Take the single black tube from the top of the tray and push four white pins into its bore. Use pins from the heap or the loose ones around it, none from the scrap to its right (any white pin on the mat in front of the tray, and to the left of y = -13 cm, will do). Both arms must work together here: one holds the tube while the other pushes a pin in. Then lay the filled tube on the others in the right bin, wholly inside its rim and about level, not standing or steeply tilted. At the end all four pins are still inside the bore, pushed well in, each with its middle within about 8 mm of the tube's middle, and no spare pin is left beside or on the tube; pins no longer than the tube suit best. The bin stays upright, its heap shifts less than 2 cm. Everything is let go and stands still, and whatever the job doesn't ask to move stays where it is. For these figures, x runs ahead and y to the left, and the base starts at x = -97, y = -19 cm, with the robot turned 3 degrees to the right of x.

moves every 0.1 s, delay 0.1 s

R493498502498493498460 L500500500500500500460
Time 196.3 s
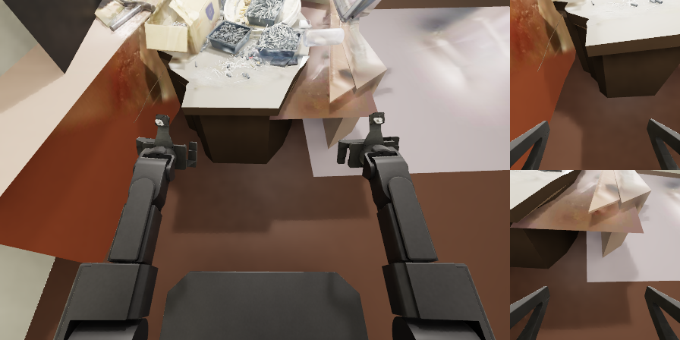C560 R574627346508554583599488498099e579603229 L442628346493555583599514500099e434604229

R487496504496487495460 L501499501501500500460
R488492506496485493460 L501498501501500500460
R487486510497484493460 L500499500500500500460
R485483512498483494465 L500499500500500501460
R485484511498484494480 L501498501501500500475
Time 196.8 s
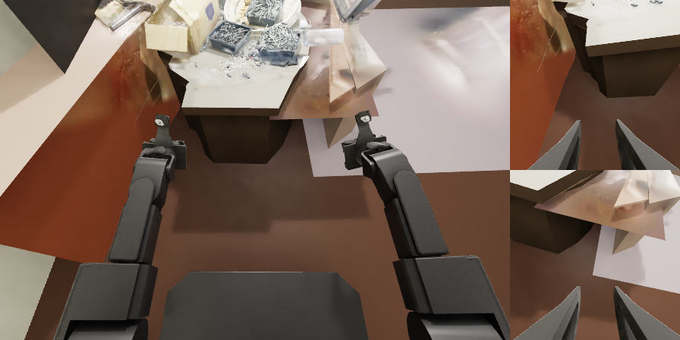C560 R566627346493562578596482523026e585601232 L442628346493555583599514500025e434604229

R486487510497484494500 L501499501500500500495
R485488510497484494500
R487488510497484493500
R488491509496484493500
R488492510496485493500
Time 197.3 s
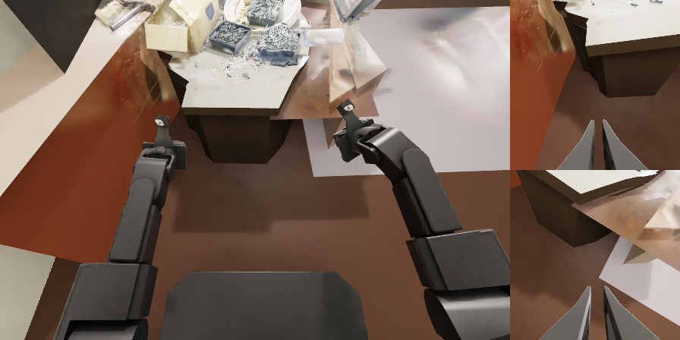C560 R556622349476569569582476552013e593596242 L442628346493555583599514500008e434604229

R488492510496485494500
R487493509496484494500
R490493509496485493500
R490493510496485493500
R488493510496485494500
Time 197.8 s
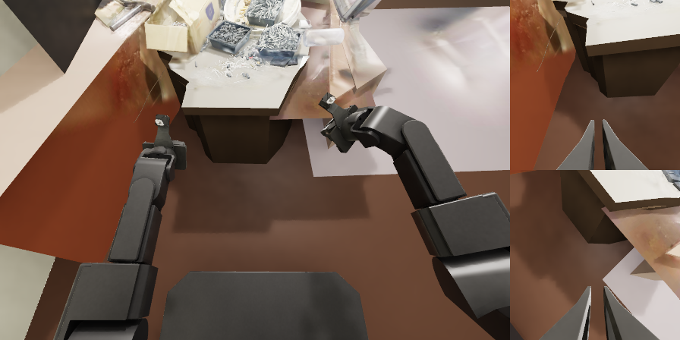C560 R547620350465576554560474576013e597589255 L442628346493555583599514500008e434604229

R488493510495485493500
R489494509495485493500
R495495509498492496500
R495496508498493497500
R492498504496491496500
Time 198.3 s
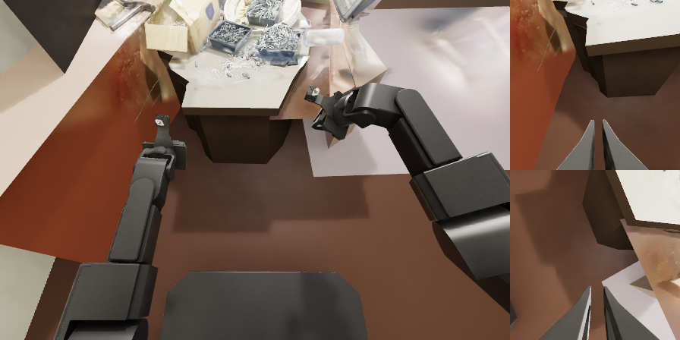C560 R541618353461583540538475589013e597582268 L442628346493555583599514500008e434604229

R491494507497491496500
R493492509499495498500
R491496505499496499500
R489498503498494499500
R489495505498493498500
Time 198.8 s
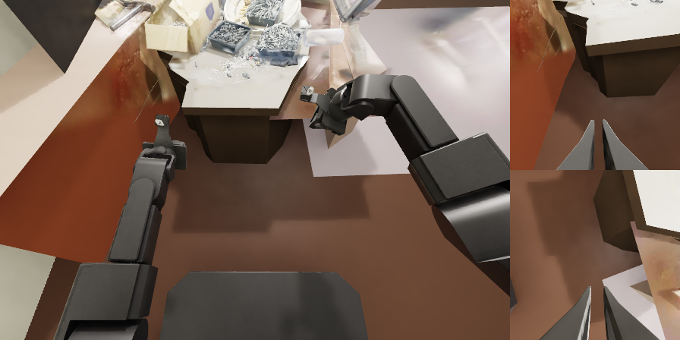C560 R539617353462587531525477594013e596577275 L442628346493555583599514500008e434604229

R489492507499494498500
R488493506499494499500
R491496504499496499500
R495497504
R496496504
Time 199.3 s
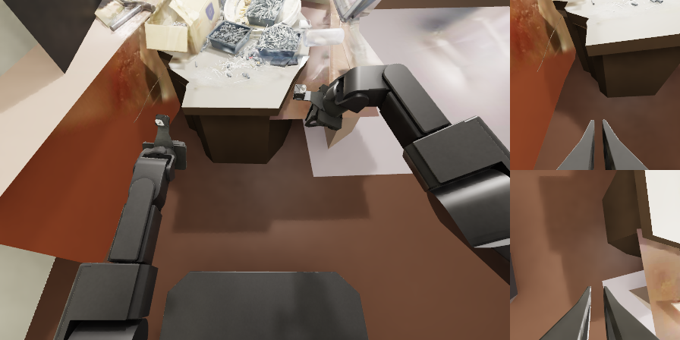C560 R536616354462589526516479596013e594574280 L442628346493555583599514500008e434604229

R497496503
R497496503
R496496503
R497497503
R497498501
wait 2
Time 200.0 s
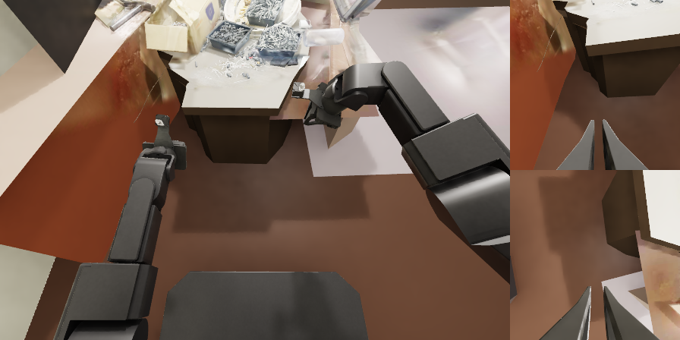C560 R535616355461589526516479596013e593573280 L442628346493555583599514500008e434603230

L503498501501501500500e498500501
L514492505502503499500e496498506
L529486510502506498500e492496513
L543478514504509497500e487494521
L551471513505511497500e482491526
L556474507503514498500e479488528
L562479499501515498500e479487530
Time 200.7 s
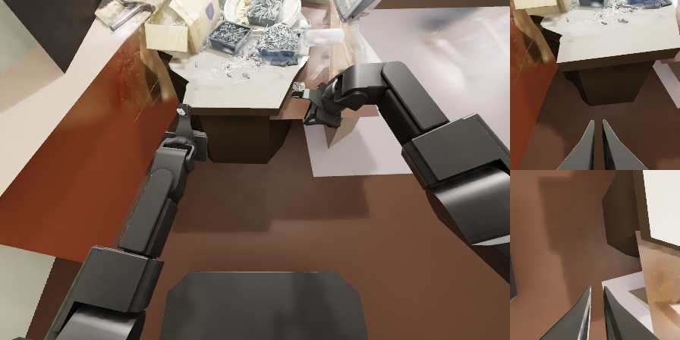C560 R535616355461589526516479596013e593573280 L462621350506552585599507489008e431601237

L562486490499515499500e480485531
L560494481497516500500e480483530
L553503473494516500500e481483528
L544510467493515502500e482482526
L533514465492512504500e484483523
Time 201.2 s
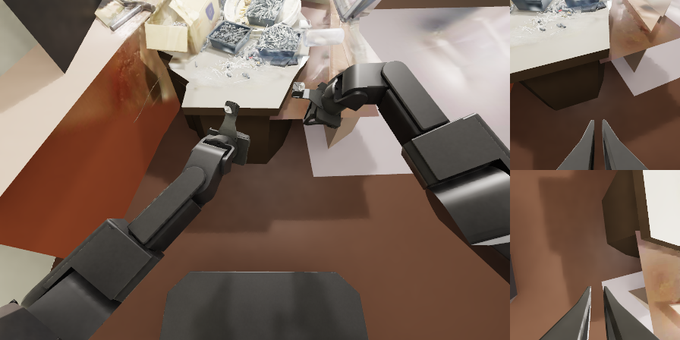C560 R535616355461589526516479596013e593573280 L492618343529557577594500465008e424595252

L524518464491511504500e486484520
L515517468492509504500e487486516
L505515475494506505500e489489511
L500510484496504503500e491492506
L497504492e493495502
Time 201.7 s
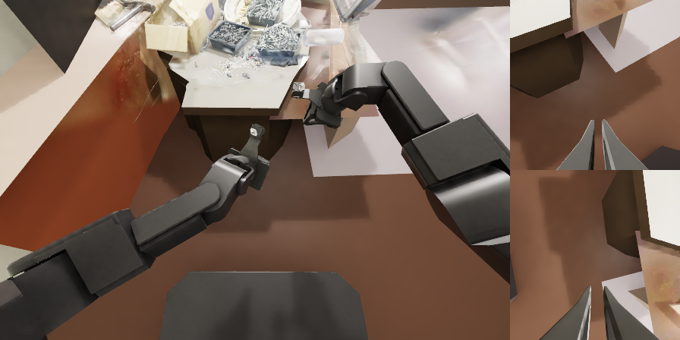C560 R535616355461589526516479596013e593573280 L503625328536568564588499452008e420589260

L494502498
L493501500
L494502500
L494502500
L494502499
L495502499
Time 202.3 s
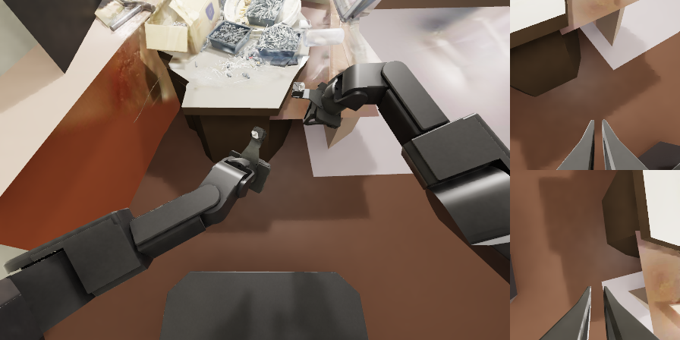C560 R535616355461589526516479596013e593573280 L503626327536569563587499451008e419589261

L498500500
hold
hold
B504496503
B507493506
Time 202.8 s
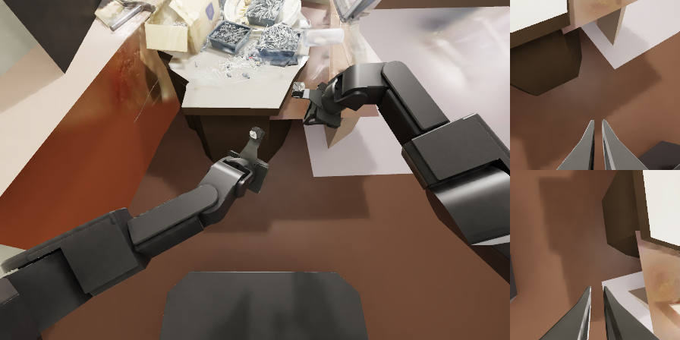C560 R535616355461589526516479596013e593573281 L502626327536569563587500451008e418588261

B511490509
B514488510
B516487511
B516487511
B516487511
